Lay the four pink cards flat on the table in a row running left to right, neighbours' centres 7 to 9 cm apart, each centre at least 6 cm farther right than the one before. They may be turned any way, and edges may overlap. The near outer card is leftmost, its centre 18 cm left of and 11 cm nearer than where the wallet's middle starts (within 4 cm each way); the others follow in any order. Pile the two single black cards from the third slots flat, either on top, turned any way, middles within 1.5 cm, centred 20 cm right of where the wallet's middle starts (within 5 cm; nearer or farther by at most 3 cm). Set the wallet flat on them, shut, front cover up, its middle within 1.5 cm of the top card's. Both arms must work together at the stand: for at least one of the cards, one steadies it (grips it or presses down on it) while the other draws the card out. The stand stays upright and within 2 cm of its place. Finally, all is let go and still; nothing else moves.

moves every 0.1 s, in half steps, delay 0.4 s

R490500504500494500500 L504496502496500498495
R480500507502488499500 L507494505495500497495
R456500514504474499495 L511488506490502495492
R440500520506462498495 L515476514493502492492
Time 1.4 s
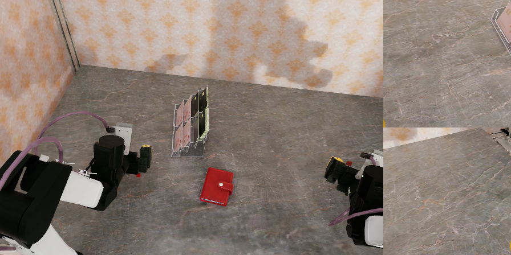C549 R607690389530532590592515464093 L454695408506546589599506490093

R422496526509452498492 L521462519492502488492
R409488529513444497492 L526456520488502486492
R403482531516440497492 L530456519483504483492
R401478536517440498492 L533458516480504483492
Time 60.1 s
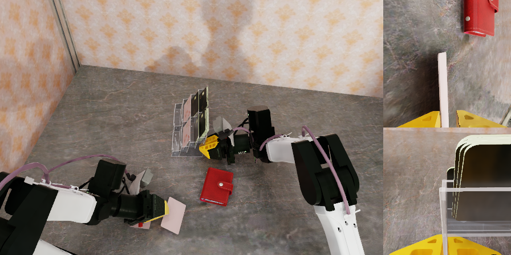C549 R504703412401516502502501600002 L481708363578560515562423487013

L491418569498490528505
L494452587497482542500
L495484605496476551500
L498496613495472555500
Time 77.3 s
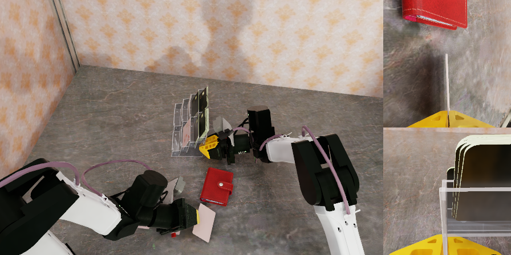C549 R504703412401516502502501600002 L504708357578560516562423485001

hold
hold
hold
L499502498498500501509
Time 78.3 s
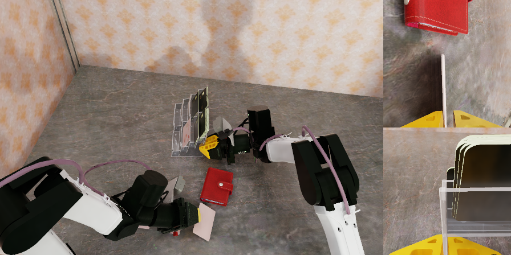C549 R504703412401516502502501600002 L504708358578560518562423485009

L475434490498510501507
L473412508498508510511
L468400536496504517508
L461426574495498531500
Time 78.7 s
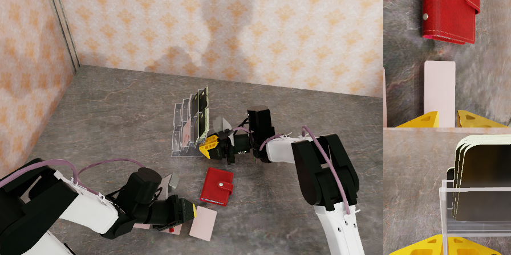C549 R504703412401516502502501600002 L499706361578559522562423487016

L454462588491494542500
L449494594489494549500
L445508601489490555500
L451506609494490551500
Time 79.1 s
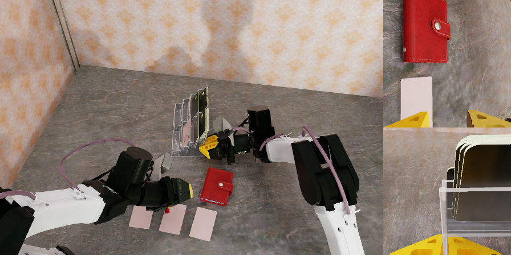C549 R504703412401516502502501600002 L496688371576559528564425485027

L461498616497492545500
L472504620496494538500
L482508622495496531500
L490514620494498527500
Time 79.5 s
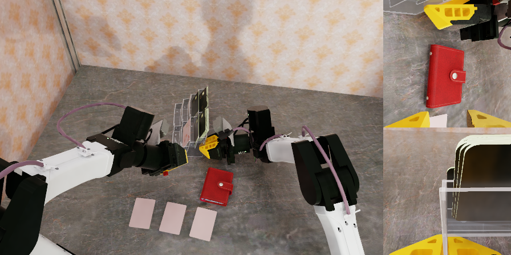C549 R504703412401516502502501600002 L491685391560574531579439493027

L498516616494498524500
L509532580494500518500
L517546544493500514500
L514550507492502512500
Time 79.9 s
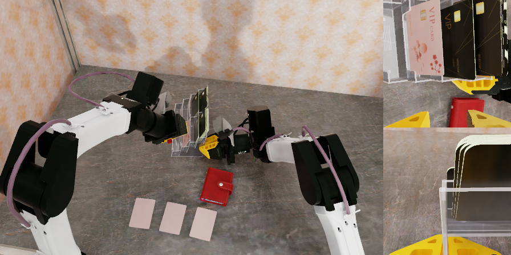C549 R504703412401516502502501600002 L491685414548581535587451496027

L514540501494502508500
L517520498
L517510501
L514504504
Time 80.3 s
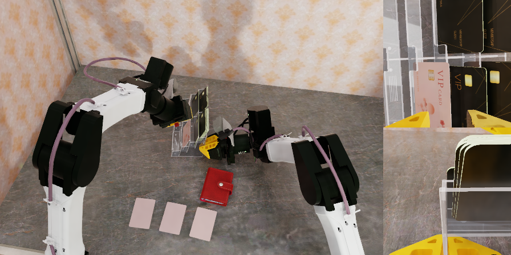C549 R504703412401516502502501600002 L493691426542584534590456499027

L510506505
L507506502
L507504502
L507504502
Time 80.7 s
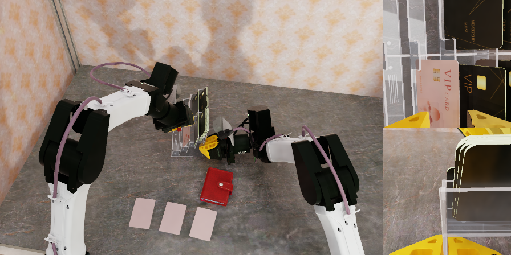C549 R504703412401516502502501600002 L494694425541585533590457498027

L506504500
L506502500
L504496502
L504494502
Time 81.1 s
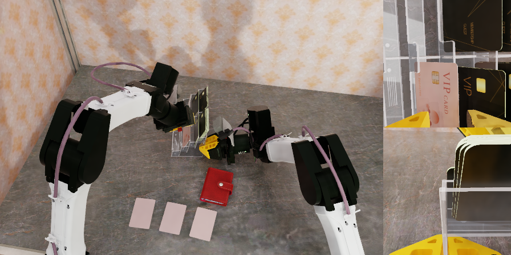C549 R504703412401516502502501600002 L494694426541585533591458498027

L501494502
hold
hold
hold
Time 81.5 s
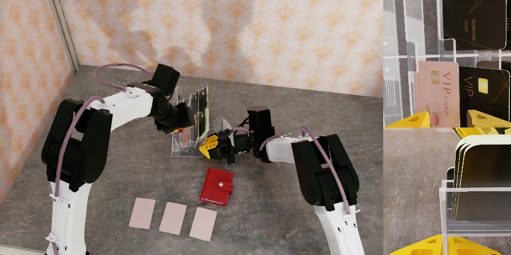C549 R504703412401516502502501600002 L495695426541585533591458498027

L502508499
L502514499
L503520497
L504520499
L503522500
L500524500
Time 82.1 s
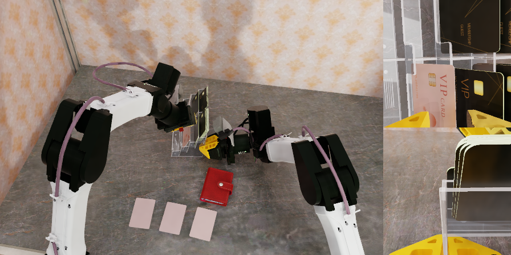C549 R504703412401516502502501600002 L495695426541585533591458498027

L499524498
L497524497
L495524494
L493526492
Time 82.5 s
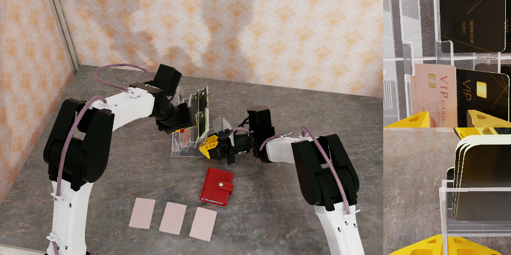C549 R504703412401516502502501600002 L496696426541585533591458498027

L495524491
L495524491
L495522491
L495522491
